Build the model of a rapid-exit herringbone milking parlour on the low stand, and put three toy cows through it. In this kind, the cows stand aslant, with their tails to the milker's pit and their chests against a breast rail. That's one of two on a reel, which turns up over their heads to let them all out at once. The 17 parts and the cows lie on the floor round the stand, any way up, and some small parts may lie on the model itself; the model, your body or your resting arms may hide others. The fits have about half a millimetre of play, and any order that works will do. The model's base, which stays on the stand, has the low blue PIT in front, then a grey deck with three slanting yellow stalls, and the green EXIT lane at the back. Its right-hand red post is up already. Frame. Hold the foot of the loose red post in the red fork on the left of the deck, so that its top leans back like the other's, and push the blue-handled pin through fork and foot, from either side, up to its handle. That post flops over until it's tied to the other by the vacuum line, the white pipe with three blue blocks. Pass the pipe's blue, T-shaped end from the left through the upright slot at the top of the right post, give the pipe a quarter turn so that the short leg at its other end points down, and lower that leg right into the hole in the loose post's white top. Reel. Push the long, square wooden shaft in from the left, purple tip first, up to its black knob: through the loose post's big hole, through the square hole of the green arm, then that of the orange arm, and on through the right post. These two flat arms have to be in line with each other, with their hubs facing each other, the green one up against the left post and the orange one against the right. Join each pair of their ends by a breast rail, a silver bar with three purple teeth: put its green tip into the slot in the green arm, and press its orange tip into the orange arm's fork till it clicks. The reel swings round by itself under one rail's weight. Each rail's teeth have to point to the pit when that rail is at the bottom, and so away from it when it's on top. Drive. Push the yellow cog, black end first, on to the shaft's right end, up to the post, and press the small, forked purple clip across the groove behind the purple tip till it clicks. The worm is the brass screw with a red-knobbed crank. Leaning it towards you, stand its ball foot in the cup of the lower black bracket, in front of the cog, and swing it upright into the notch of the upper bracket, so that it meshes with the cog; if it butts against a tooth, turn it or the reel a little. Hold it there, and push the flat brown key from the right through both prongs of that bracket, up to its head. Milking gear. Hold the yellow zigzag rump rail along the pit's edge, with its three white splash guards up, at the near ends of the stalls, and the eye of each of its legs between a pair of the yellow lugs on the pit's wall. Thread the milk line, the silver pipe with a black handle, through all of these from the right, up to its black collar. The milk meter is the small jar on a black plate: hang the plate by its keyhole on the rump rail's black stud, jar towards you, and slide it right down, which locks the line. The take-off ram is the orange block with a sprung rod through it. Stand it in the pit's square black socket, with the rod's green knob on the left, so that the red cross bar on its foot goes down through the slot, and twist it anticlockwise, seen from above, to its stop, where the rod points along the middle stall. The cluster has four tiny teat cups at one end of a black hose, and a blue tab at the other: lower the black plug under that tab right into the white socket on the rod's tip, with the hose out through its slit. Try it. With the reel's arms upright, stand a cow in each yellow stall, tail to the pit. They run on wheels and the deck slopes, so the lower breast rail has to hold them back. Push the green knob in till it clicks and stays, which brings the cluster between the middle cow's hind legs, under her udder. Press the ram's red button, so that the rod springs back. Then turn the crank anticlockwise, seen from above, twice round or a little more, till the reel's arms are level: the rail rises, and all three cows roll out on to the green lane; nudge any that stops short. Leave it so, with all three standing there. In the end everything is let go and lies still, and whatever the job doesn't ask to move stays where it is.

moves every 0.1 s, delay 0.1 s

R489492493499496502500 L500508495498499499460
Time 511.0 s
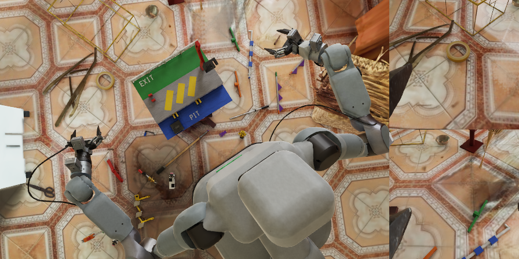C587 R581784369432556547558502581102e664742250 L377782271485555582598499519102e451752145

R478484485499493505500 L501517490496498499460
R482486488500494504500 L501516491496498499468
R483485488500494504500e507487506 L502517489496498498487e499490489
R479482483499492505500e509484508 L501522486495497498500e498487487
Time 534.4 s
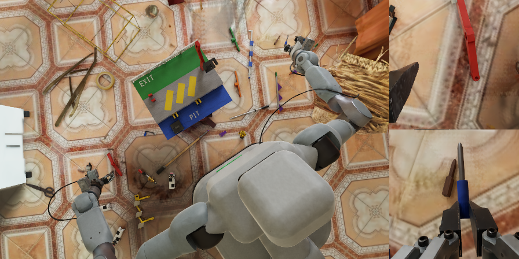C587 R626859391496582557592525471010e652751273 L378848212495595532593493536082e431714143

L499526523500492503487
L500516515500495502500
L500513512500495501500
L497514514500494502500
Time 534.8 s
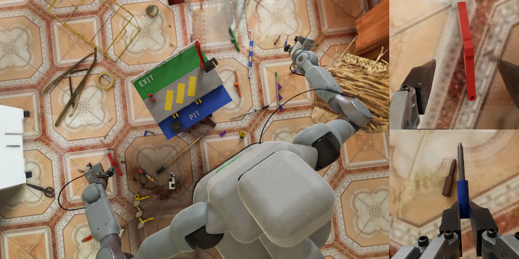C587 R626859391496582557592525471010e652751273 L378857218489595530589496545060e432725146

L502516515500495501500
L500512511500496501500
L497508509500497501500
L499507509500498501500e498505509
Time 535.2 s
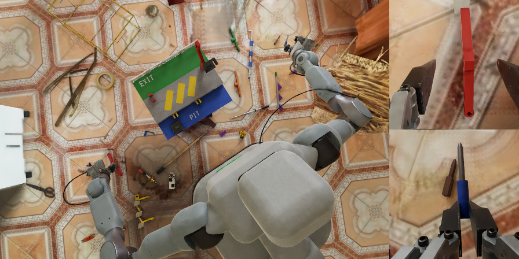C587 R626859391496582557592525471010e652751273 L378863222485595528586498550060e433731149

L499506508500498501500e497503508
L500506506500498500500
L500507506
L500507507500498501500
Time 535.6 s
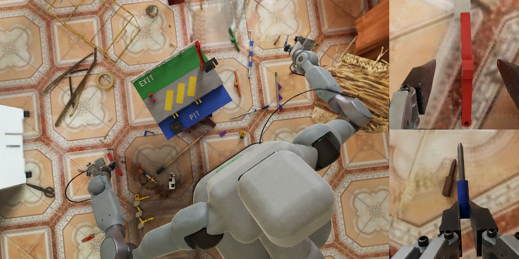C587 R626859391496582557592525471010e652751273 L377865224484595527585499553060e433733151

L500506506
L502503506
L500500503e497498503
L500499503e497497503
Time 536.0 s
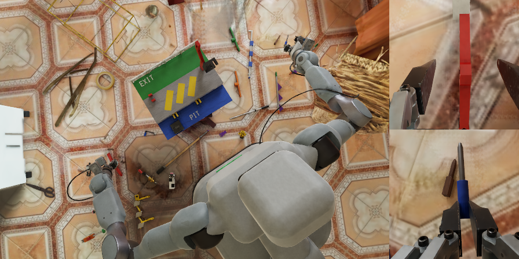C587 R626859391496582557592525471010e652751273 L377867225483595527584500554060e433735152

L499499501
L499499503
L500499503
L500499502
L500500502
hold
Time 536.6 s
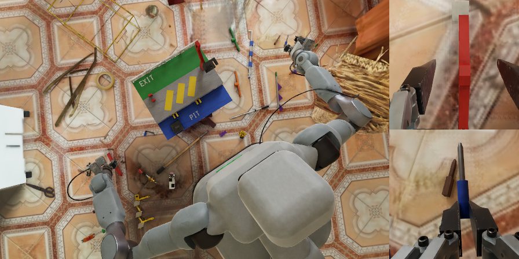C587 R626859391496582557592525471010e652751273 L377867225483595527584500554060e432734153

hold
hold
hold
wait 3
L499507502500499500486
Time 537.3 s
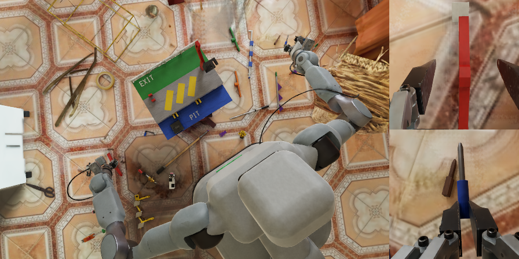C587 R626859391496582557592525471010e652751273 L377867225483595527584500554060e432734153

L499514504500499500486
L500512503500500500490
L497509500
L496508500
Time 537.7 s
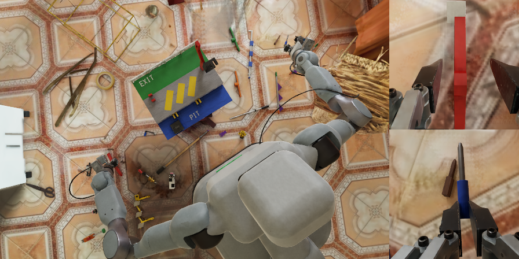C587 R626858391496582557592525471010e652751273 L377871227483595527584500554047e433738156

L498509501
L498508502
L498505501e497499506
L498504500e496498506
